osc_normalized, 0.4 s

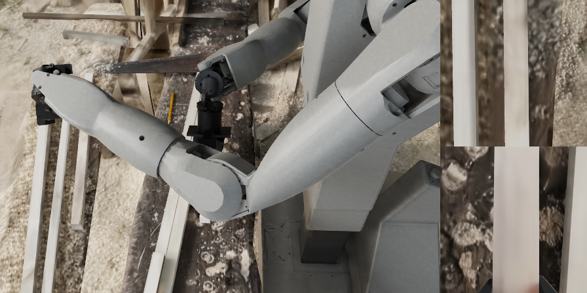R 346 66 63, 0 50 -87, 100 -1 0, 23. L 692 -31 119, 6 -42 -91, -99 -15 0, 89. Camera 291 809 1024, 2 -64 -77, -100 -4 0

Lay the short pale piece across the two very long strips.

[-0.016, 0.009, -0.005, -0.001, 0.001, 0.000, 1.00, 0.005, 0.011, 0.003, 0.001, 0.002, -0.005, -0.99]
